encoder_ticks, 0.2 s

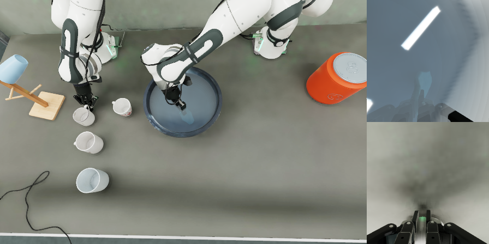R joints -90 -35 114 -158 151 161 76, 384 -531 22, 51 -10 -86, 18 98 -1, 15. L joints -37 50 -33 -85 63 104 137, 435 -2 70, 45 37 -81, 62 52 58, 7. Camera 799 40 936, -34 -5 -94, 0 100 -5
1024,1655,3343,251,3767,3877,2909,15,1622,2612,1672,1079,2759,3231,3609,7

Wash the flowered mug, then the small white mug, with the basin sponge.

1028,1656,3341,253,3765,3876,2907,0,1617,2620,1675,1092,2761,3225,3610,0
